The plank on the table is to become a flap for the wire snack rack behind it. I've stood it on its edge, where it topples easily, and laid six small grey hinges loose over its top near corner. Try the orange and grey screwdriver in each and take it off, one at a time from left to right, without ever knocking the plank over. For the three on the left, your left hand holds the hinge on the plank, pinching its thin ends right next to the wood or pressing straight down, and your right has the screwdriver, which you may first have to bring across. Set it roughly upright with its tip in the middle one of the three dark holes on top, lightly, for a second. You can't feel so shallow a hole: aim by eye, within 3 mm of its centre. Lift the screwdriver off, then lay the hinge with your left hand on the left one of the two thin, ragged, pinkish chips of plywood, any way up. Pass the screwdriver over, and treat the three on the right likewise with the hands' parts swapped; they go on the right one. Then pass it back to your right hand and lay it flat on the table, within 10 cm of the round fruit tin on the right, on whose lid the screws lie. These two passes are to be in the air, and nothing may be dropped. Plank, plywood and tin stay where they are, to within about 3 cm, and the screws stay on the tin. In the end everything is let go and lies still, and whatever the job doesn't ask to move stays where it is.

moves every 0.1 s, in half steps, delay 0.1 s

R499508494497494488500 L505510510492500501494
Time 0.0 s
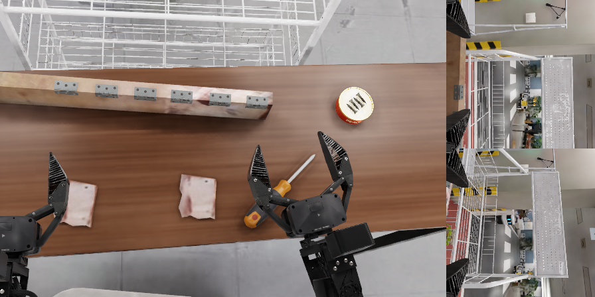C571 R549679318473498596596500527098e580666172 L449686311496500600600501504098e440670163

R499516490496490476500 L510522521484502499494
R503524484492484461495e587468506 L517522531478504498486e459518536
R500530480489480451495e597458509 L521526536474504498489e446522549
R500528476491476445492 L526524540474506500484
R500530476491476449494 L524524540474504498488
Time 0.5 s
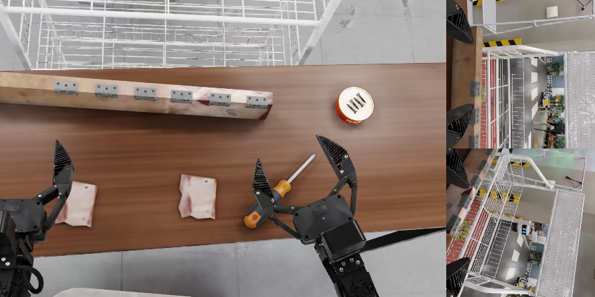C571 R549685315463514592588473539095e594660173 L451694317498520598600502502085e434673170

R500530478491478449493 L520524540474504498484e483530576
R500530478489478449495 L522522540474504500489e478530586
R498528476489476449493 L520522540476504502485
R500526478491476449495 L522522542476504498489
R498528478491478449493 L515522533480504500489e501516580
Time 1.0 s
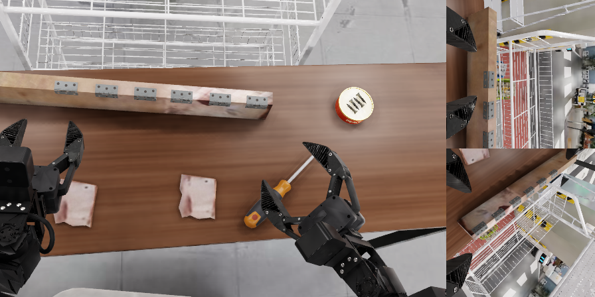C571 R549693310458541581557442558086e610651179 L457703326501545589600501498065e433680188

R496530476489478449494 L507512530486502501493e490508567
R492528477489476451493 L501508514492500501500
R494526476491476449495 L501500508
R494528476491476449493
R492528477489474451495 Le475496508
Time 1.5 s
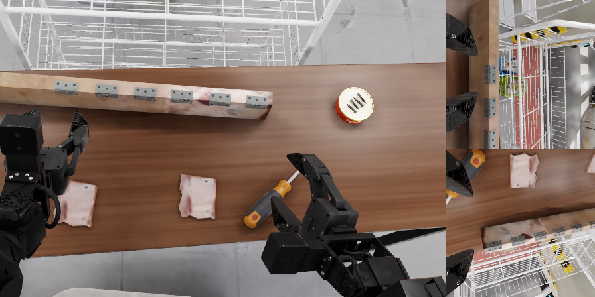C571 R550702304470566569512431571078e623644196 L459706330502553585600500497056e433682200

R492528479489476451493 Le471494509
R494526480491476451495e482540562
R494532480489476451493e470550543
R496536478489478449494
R496534480491478449492 Le474494506
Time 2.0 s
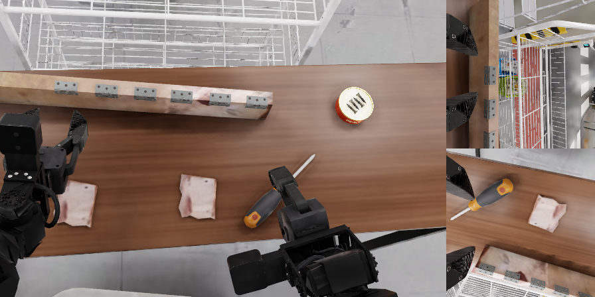C571 R550709298492581558466443575070e622650214 L459706330502553585600500497056e431682200

R496534480489478451494 Le473494509
R501532484490478453493
R501528486492480455495
R499522488495484464500
R495518490496488474500
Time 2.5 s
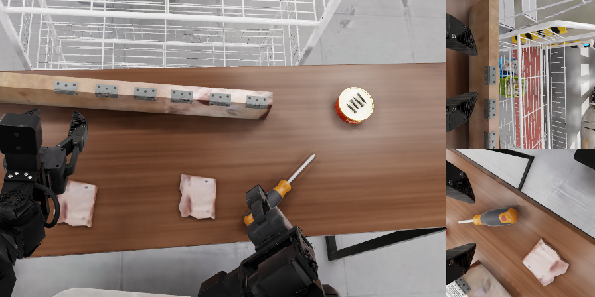C571 R551717293518583552433472569061e614660220 L459706330502553585600500497056e428681201

R497510494497494486500e484516495 Le482496506
R498504498e491508491 Le484496505
hold
hold
hold
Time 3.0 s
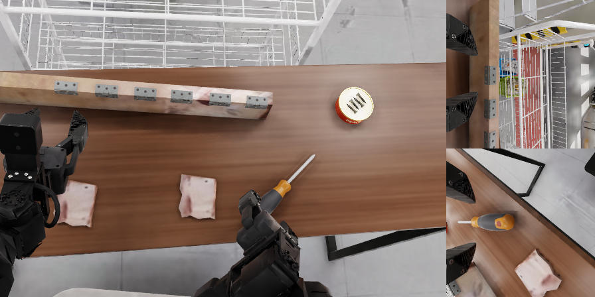C571 R550719292524583551429479567061e611662221 L459706330502553585600500497056e426681201

hold
hold
hold
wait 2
R503514506
R507528513500502500500
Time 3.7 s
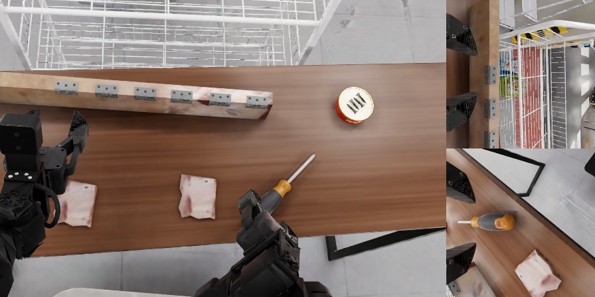C571 R550719292523583551428479567061e611662220 L459706330502553585600500497056e426681202

R512536517500502500493
R512536519500502500493
R514534517500502500493
R512530519e491508491
R510526517e491508491
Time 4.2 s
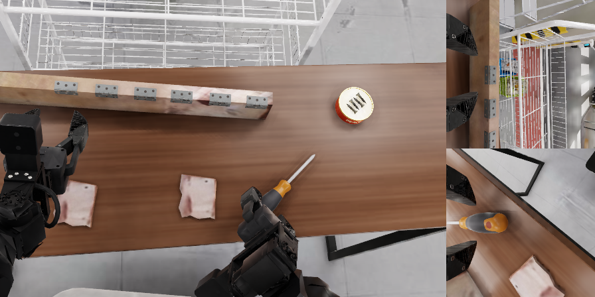C571 R552727296523583551429479567054e610663220 L459706330502553585600500497056e426681202

R509524511
R507514507500500500462
R504504504500500500462
R502500502500500500470
R502500502500500498485
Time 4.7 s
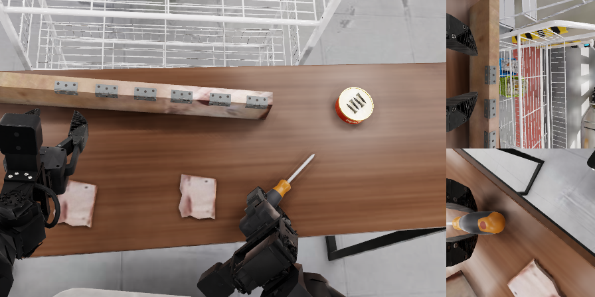C571 R553731298523583551429478567032e609664219 L459706330502553585600500497056e426681202

R502500502500500498485
R502500502500502500485
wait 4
R500484500
R500466500
R496442504500502504490
